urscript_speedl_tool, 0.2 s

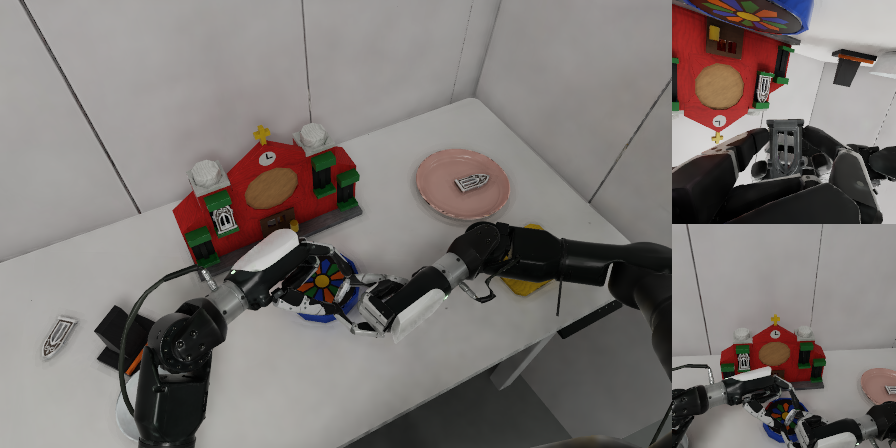R 7 653 355, -90 9 42, -40 19 -90, 31, tips -8 125 177, -7 177 178, -9 118 108, -35 125 113, -59 129 105. L -1 619 344, 78 61 -14, 40 -31 86, 46, tips 9 115 182, 9 184 180, 12 122 112, 39 125 116, 64 129 106. Camera 789, 0 80 60, 100 0 0

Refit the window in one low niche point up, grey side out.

speedl(in_tool([0.007, -0.008, 0.004, 0.03, 0.01, -0.01]), a=5) # right
rq_move(217) # right
set_thumb([0.000, 0.000, 0.000]) # right
set_index([0.000, 0.000, 0.000]) # right
set_middle([0.000, 0.000, 0.000]) # right
set_ring([0.000, 0.000, 0.000]) # right
set_little([0.000, 0.000, 0.000]) # right
speedl(in_tool([-0.003, 0.000, -0.051, 0.00, 0.00, 0.00]), a=5) # left
rq_move(126) # left
set_thumb([0.000, 0.000, 0.000]) # left
set_index([0.000, 0.000, 0.000]) # left
set_middle([0.000, 0.000, 0.000]) # left
set_ring([0.000, 0.000, 0.000]) # left
set_little([0.000, 0.000, 0.000]) # left
